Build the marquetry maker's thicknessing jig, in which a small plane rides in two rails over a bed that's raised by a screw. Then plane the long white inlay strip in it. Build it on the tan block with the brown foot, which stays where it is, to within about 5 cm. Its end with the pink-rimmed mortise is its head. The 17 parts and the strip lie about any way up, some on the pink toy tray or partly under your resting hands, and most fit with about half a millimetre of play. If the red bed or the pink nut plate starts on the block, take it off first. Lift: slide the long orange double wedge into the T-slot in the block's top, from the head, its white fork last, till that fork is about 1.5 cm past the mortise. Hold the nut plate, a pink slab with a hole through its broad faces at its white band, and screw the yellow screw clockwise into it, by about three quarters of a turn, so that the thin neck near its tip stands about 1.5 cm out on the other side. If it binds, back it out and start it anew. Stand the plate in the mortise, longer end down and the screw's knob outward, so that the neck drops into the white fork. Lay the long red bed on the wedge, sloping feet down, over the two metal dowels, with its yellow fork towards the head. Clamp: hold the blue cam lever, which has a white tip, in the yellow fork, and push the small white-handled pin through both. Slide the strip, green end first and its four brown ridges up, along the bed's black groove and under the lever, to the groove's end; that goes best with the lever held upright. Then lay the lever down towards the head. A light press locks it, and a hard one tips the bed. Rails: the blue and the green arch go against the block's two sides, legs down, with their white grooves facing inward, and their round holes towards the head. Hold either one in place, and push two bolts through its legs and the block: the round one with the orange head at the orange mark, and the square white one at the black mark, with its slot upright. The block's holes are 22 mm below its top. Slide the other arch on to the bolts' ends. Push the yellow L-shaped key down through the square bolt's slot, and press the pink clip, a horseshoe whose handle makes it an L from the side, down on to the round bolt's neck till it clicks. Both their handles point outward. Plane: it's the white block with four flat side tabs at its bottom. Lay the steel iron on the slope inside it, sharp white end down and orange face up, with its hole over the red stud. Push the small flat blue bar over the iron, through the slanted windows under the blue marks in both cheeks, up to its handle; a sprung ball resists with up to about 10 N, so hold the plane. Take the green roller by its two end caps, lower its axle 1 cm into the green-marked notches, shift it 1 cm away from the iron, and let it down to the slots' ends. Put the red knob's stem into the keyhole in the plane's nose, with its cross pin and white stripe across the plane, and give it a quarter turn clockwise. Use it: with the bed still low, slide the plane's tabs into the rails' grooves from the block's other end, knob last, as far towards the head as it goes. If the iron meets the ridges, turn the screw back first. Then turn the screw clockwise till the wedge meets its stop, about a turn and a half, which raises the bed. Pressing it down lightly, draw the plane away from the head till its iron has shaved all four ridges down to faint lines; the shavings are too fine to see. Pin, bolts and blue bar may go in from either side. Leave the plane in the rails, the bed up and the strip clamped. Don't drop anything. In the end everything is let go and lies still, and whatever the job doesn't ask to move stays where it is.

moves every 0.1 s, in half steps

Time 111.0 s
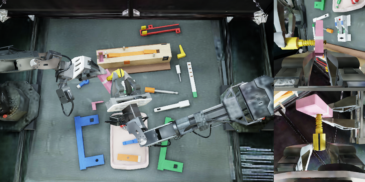C575 R483678315461510592576559526025 L472691317579561500561421500016

R497506493
R500506496502502504490
R499504497
R498504499
R498506503
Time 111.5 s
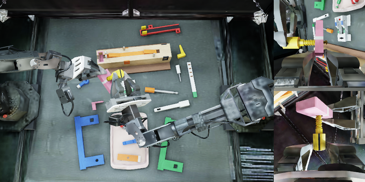C575 R483679314462508592576560526025 L472691317579561500561421500016

R496506502502502501490
R494506501
R494506499
R494508499
R497506498
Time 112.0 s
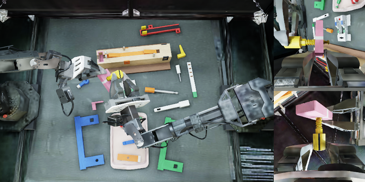C575 R482680314463507593576560526025 L472691317579562500562421500016

hold
hold
hold
R500502500501500503515
R500500500501500503515
R500500500502500501513
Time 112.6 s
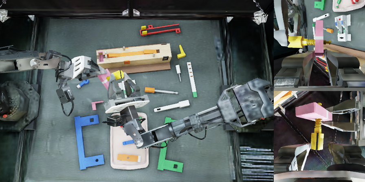C575 R482680314463507593575561526038 L472691317579561500561421500016

hold
hold
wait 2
R515486488
R528472477
R539450475493498500506
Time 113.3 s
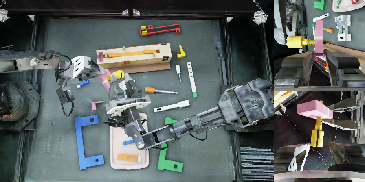C575 R484678313463506593575561526040 L472691317579561500561421500016

R544430475486494503506
R544434494477496500500
R544446508469498493500
R542466519465496485500
R542482523461494479500
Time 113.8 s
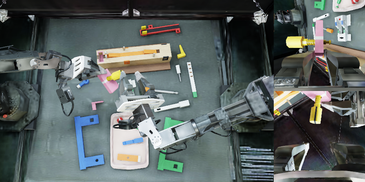C575 R492668312462526589578560516045 L472691317579561500561421500016

R539496529463494477500
R534508528461492476500
R528514520464490478500
R524516515467488482500
R521518508470486484500
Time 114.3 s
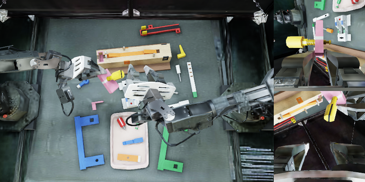C575 R498670316464554576587548508045 L472691317579561500561421500016

R518518504470486484500
R516520501469484486500
R514522497466480486500
R511520493464476490500
R509522489463474491500
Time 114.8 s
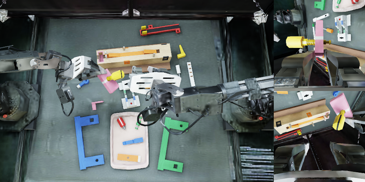C575 R501674316462574556591539511045 L472691317579561500561421500016

R502518485462472497500
R495514481462470500500
R489508479463470507500
R486504477463470510500
R478498479465472518500
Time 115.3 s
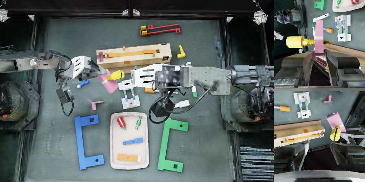C575 R499676313451584525587544522045 L472691317579561500561421500016

R471492482466474524500
R463494491470478529500
R462494497475484529500
R466496502480490525500
R479496499487496518500
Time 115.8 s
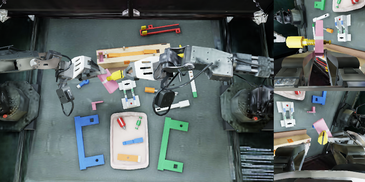C575 R492675313435576504574562526045 L472691317579561500561421500016

R485502498490498513500
R486508501494500510500
R485510505495500509500
R485514505493500507500
R485518505493502507500
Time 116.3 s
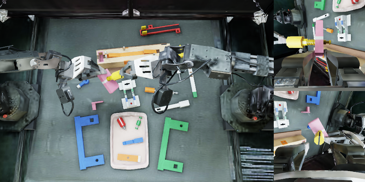C575 R489676313430571501569567526045 L472691317579561500561421500016

R484518507493502507500
R486516503495502504500
R493512503
R497510501
R497510501
R497510501
R497510501
R497510501
